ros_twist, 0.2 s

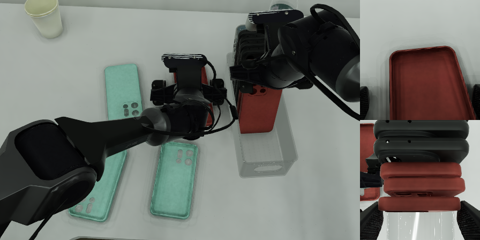R 425 -150 148, 38 5 -93, 14 -99 1, 72. L 500 -8 15, 75 4 -66, 8 -100 3, 98. Camera 20 -28 691, 50 4 -86, 8 -100 0

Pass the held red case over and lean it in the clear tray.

right_twist: {linear: {x: -0.005, y: 0.006, z: -0.001}, angular: {x: 0.02, y: 0.01, z: -0.01}}
right_gripper: {position: 0.065}
left_twist: {linear: {x: 0.000, y: -0.004, z: 0.006}, angular: {x: 0.00, y: -0.03, z: -0.03}}
left_gripper: {position: 0.096}
